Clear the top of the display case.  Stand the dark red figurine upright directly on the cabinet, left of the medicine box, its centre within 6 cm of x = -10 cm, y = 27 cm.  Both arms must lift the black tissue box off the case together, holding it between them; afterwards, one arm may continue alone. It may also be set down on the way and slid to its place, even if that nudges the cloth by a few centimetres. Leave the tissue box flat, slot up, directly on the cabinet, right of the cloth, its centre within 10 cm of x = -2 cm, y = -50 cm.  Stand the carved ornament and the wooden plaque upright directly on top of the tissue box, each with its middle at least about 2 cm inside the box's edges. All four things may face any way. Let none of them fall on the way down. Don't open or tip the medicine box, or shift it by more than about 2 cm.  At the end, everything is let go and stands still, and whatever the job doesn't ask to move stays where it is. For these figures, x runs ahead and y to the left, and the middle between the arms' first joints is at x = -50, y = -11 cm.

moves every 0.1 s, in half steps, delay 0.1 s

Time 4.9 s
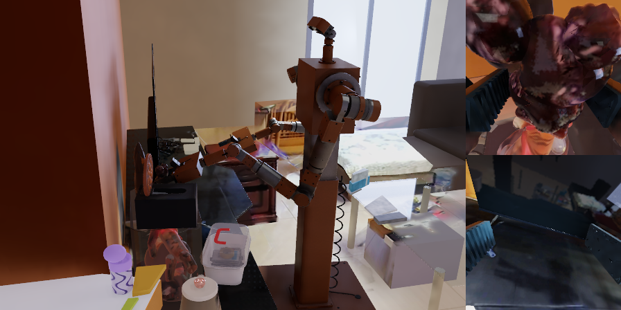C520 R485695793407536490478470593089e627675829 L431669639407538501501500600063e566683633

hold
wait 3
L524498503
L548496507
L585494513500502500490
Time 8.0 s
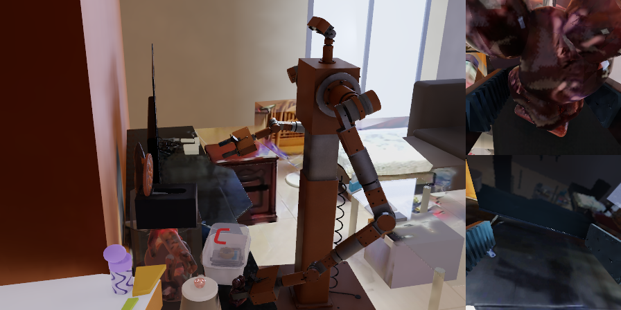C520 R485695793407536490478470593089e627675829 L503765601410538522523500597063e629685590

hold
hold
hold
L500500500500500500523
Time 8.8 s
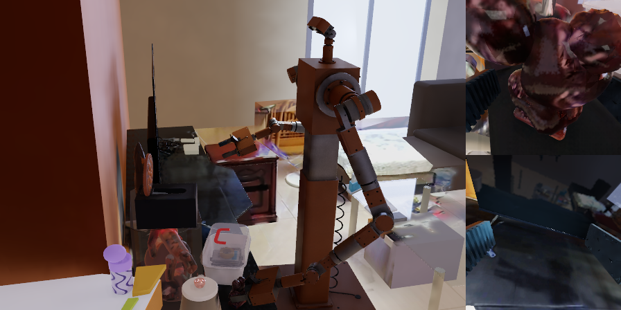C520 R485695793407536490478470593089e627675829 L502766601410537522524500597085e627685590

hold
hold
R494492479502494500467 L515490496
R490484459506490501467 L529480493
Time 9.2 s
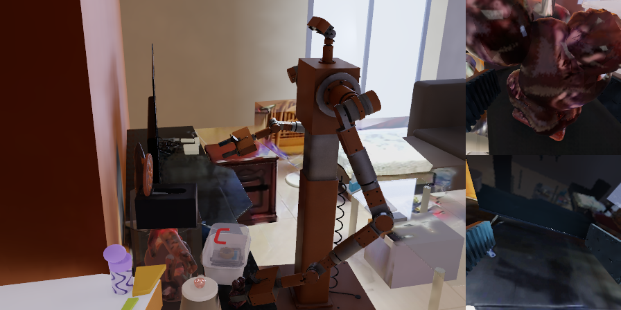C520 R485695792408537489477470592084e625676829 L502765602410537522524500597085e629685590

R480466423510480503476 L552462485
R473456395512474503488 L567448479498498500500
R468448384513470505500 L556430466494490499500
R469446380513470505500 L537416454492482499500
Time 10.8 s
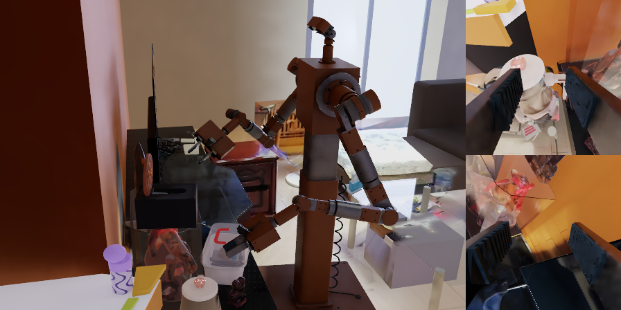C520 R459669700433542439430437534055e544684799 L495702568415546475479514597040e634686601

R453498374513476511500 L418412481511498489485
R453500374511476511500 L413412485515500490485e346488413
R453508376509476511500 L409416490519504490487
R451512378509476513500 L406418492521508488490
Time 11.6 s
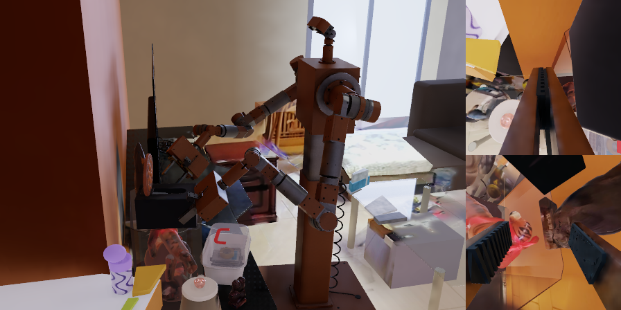C520 R439673644451543424435424499055e516658767 L457671565427569499486487598000e571672566

R498500403502494502500 L435458507519510490500
R505498432e520466426 L454468501513508495500
R504500466e519488458 L478486502506504497500
R505500488 L494494499
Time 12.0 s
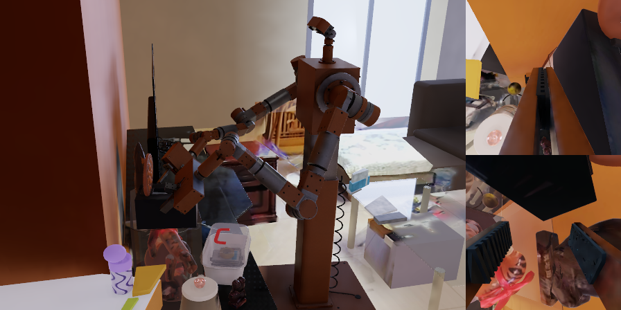C520 R438673626453543423437423496055e516649750 L445663566433573513492475596000e555660562

hold
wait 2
R504498482 L496504522
R506494464 L493508544
R508494465 L493506548
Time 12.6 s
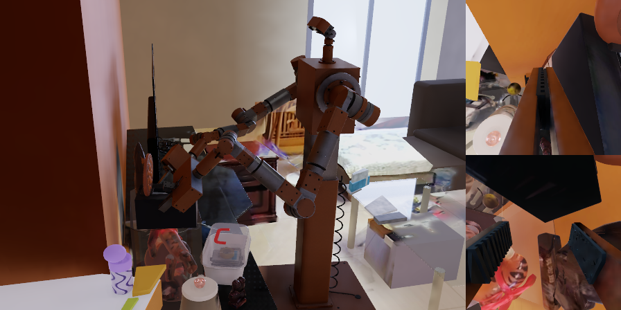C520 R438674624452543423436423496055e517647747 L444664568433573513491475596000e554660563

R507496471 L496504538
R503500474 L497502532
R503498474 L497500528
R504498484 L499500524
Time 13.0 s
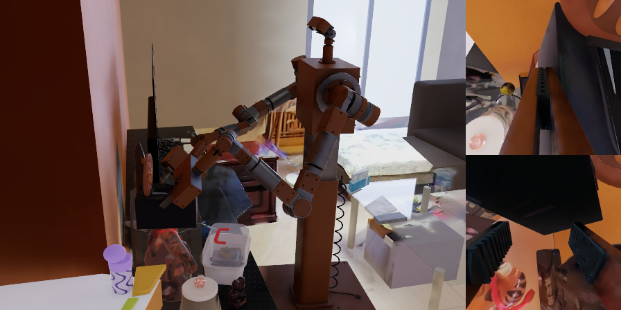C520 R439673618453543423436423496055e519643740 L444664576433573513491475596000e552662567

R503498490 L499500524
R501500494e512498485 L498500522
R501500494e514498485 L498500520
R504492496 L501492510
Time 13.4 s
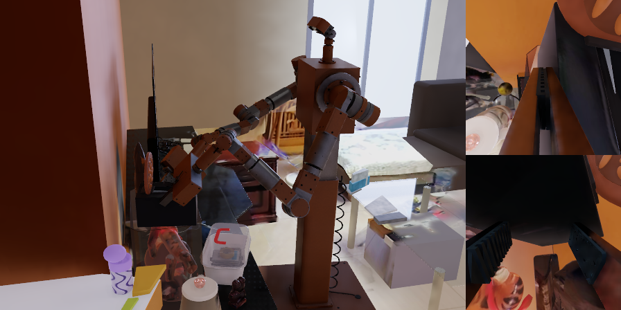C520 R439673616452543423437422496055e520641738 L443664579433573512491476597000e551662569

R504482498 L504484504
R510470499 L509478509
R516464500 L513470511
R514468501 L513474509
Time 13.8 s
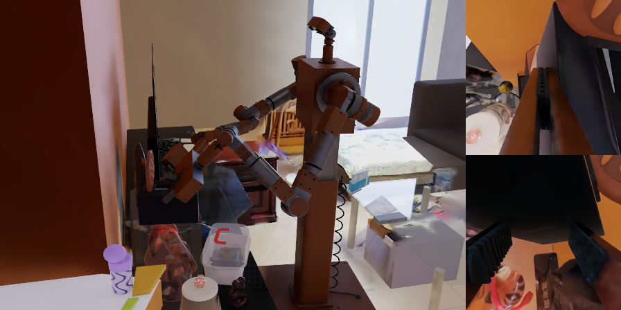C520 R441670616452544424436423496055e520642738 L445662580434574512490476597000e550662569

R512476499 L511482507
R508486499 L505492507
R504492498e509504495 L501496506
R502496496e509502493 L500498504
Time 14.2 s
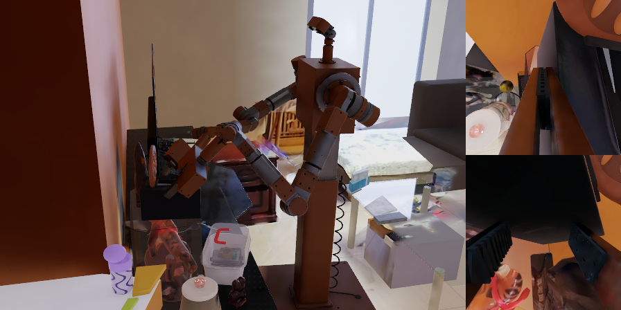C520 R442667617452544424436423495055e519643740 L447658581433574511490476597000e550661569

R502496496 L500500504
R502496498 L500500504
R502496496 L500500504
R502496496 L500500504
R502496496 L499500506
R500496498 L499498506
R502496498 L500498504
R502496496 L500500504
R502496496 L500500504
R500496498 L500500504
R514494503 L509498507
R525494507 L521496512
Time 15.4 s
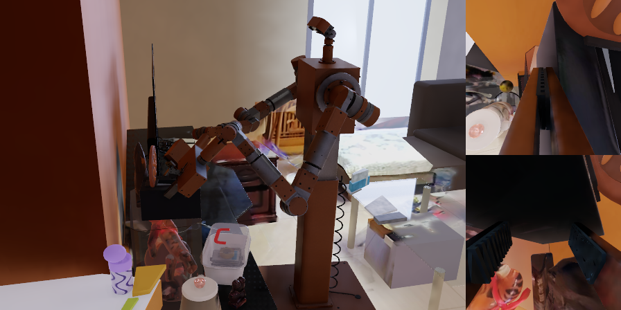C520 R443667617452544424436423495055e521644739 L447658581433574511490476597000e550661569

R547494515500504502500 L540496520502504500500
R564492525500506502500 L555496528502508500500
R575490528498506500500 L563494533502508500500
R579492531498506500500 L569494536500508500500
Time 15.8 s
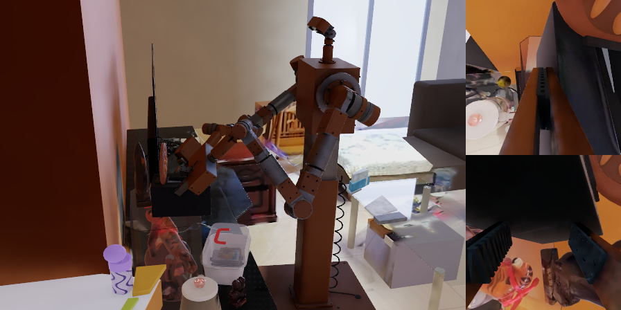C520 R453666621449545426436423497055e526654743 L457657585434574514494476597000e554664569

R581492535498508500500 L566496539500508500500
R580494541498508500500 L564496545502508500500
R573496548498508500500 L559496553502508500500
R567496553498508500500 L554498560500510502500
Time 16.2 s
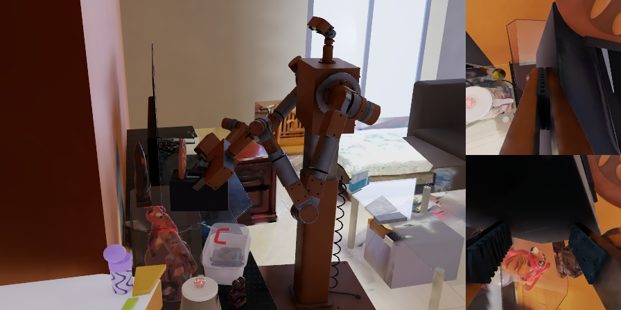C520 R469664630445544429437423501055e538666748 L471656594435574518499476597000e559668570

R560500563498508500500 L545500569500510502500
R553502568500508500500 L538502575502510500500
R542502573500508500500 L529502582502510500500
R536502576498508500500 L523504585500510500500
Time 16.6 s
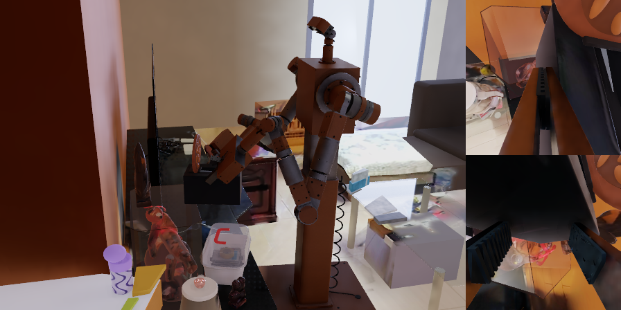C520 R481664644440544433437423506055e548676754 L480657608436573522506476597000e559671575

R527506581498508500500 L517506588502510500500
R523508583500508500500e524532555 L512506590502510500500
R521508583500508500500 L510506592502510500500
R521506583500508502500 L510504594500510500500
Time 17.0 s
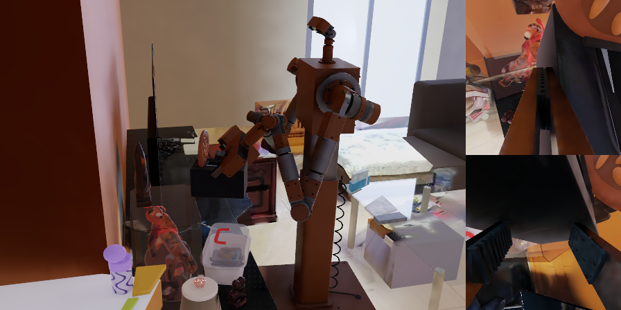C520 R487666661436544437437423510055e556683765 L483658625437574526512476596000e555674585

R519506585500508500500 L510504594500510500500
R519506585498508500500 L510504594502510500500
R519506583498508500500 L510506592502510500500
R521510583500508500500 L510506592502510500500
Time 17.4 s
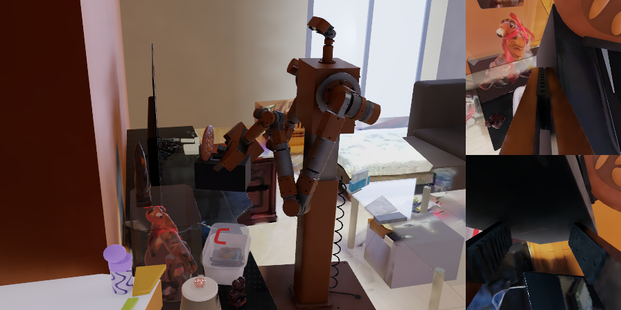C520 R490667677433544441438423513055e561688775 L484659641439574529517477596000e552675596

R519510583500508500500 L510510592502510498500
R519512583500508500500 L510512592502510498500
R517518582500508500500 L508516591500510500500
R516522580500510500500 L508520591500512500500
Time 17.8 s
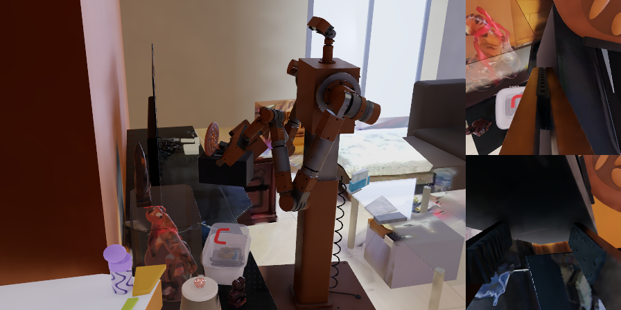C520 R495669697429544446439423518055e570691789 L486662662441574533524476594000e551677609

R516526580500510500500 L506524589502512500500e518514558
R516530578500508500500 L505528587502510500500e526514561
R514536576500510500500 L507534587502510498500
R512540574500510500500e568492576 L505536585500512498500
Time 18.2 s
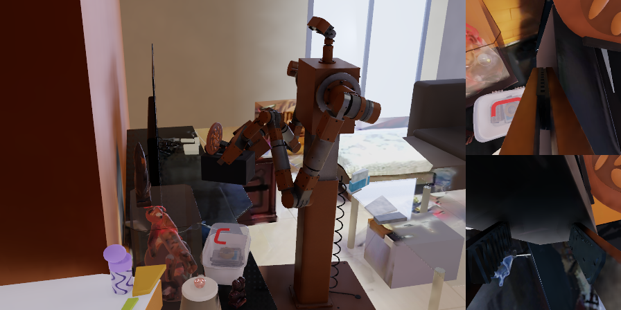C520 R498675714425544451440423522055e580692805 L486668679444573538531476592000e554680619

R512544572500510500500 L501542581500512500500
R511548570502510500500 L499546580502512500500e539514548
R509552565502508500500 L502552577500510498500e544516555
R507554563500508500500 L502554577502510498500
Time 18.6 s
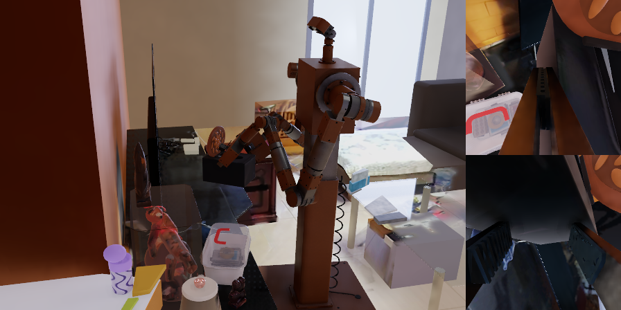C520 R499682727421544457442423526055e592689819 L486675693446573542538477590000e558682626

R506560559500510500500 L498556572502512498500
R506562557500510500500 L497558568500512498500e530506535
R504564553500510498500 L497562566500510500500e536508542
R503566551502510498500 L499564566502510498500
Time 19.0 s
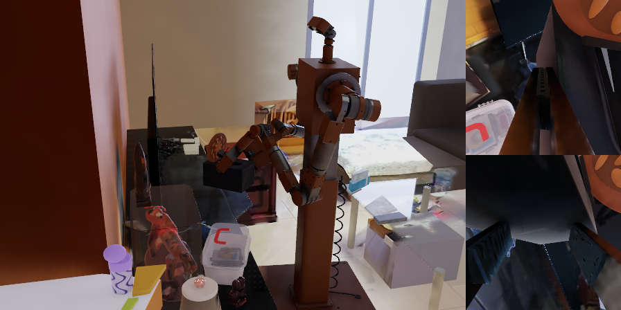C520 R500696742418544463445422531055e605683832 L484689709450574546545477586000e565683633

R501568544500508500500 L496568560502510498500
R499568542500508500500 L494568558502510498500e519500528
R499568542500510500500e549486491 L496568558500512498500e520498536
R500568540500510500500e548490483 L496566560500510498500
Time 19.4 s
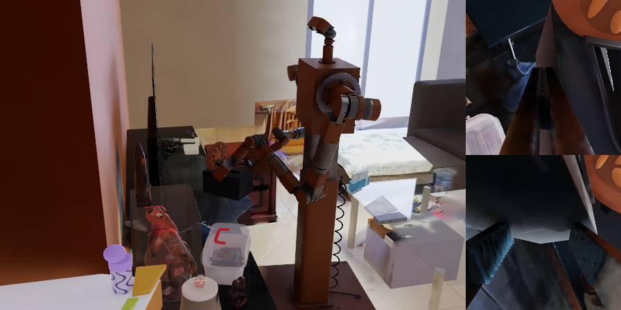C520 R500711752415544470447422534055e614679835 L482704721454574549552477582000e569684638

R500570540500510500500 L494568558502510498500
R500568540500508500500 L494566558502510498500
R500566540500508500500 L494566556500510498500
R498566540500510500500 L494566558502510500500e489486531
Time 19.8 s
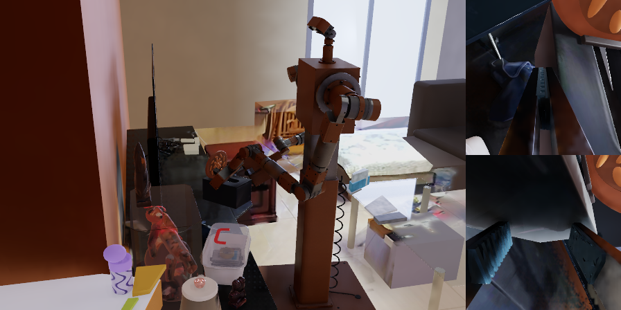C520 R500726762413544477450422538055e622677830 L480719732458574553558477578000e568682642

R498568534498508500500 L494566552502510500500e489486531
R497568528498508500500 L497566548500508498500
R498564522500506500500 L496562538500506498500
R499558514500504500500 L497558530502504498500
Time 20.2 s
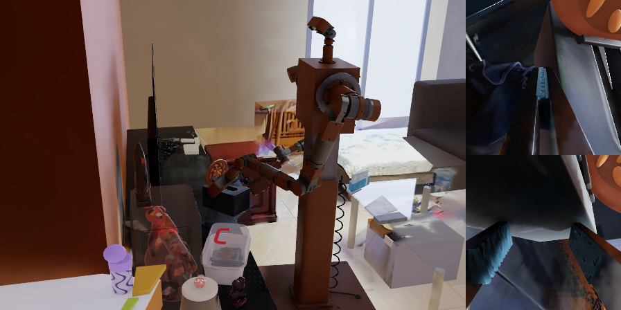C520 R500741771412545482452422541055e628678821 L478733742462574555563477574000e565679648

R497554510 L498554522502504498500
R497550506498502502500 L500552518
R498546502e501508434 L500548514
R498544498 L501544510
